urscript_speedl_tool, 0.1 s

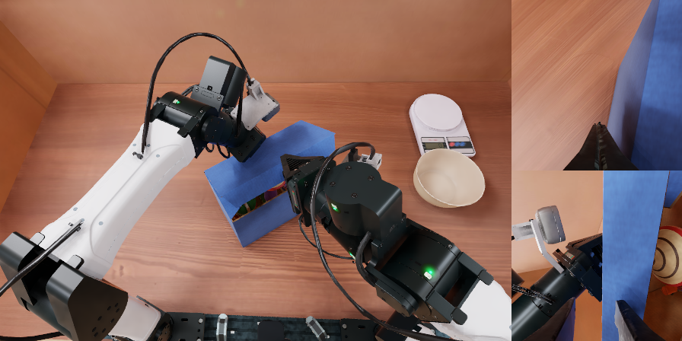R 36 422 215, -47 43 77, 20 90 -38, 29. L -28 514 332, 37 84 39, 66 5 -75, 0. Camera 752, -4 90 44, 100 4 0

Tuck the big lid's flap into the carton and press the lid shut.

speedl(in_tool([0.001, 0.052, 0.031, -0.08, 0.00, -0.02]), a=5) # right
rq_move(172) # right
speedl(in_tool([0.004, 0.003, -0.002, 0.00, 0.00, 0.00]), a=5) # left
rq_move(255) # left
